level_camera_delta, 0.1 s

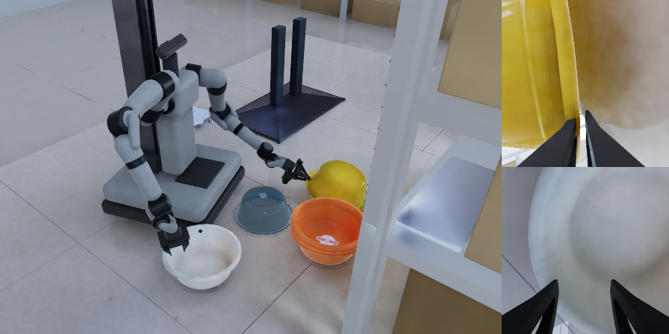R -265 1176 1187, 3 99 14, 94 -8 33, 44. L 268 1261 1744, 83 45 -34, -42 89 17, 7. Camera 1333, 0 56 83, 100 0 0

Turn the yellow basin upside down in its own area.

R494500496498496500501 L491518501501499504493
